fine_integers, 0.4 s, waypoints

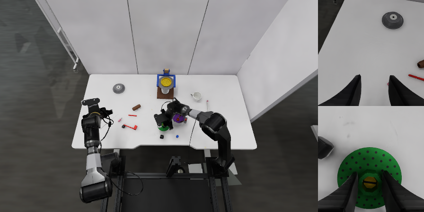R 249 18 45, -11 25 -96, 92 40 0, 28. L 239 369 246, 64 17 -75, 25 -97 -1, 32. Camera -151 46 1043, 47 0 -88, 2 -100 1
24914,1814,4526,-15910,-24293,-2131,2789,23942,36921,24646,-28246,-3586,-10716,3214

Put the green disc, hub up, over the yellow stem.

24937,1668,2973,-15997,-24317,-2261,44,23955,36896,24626,-28181,-3572,-10673,3252
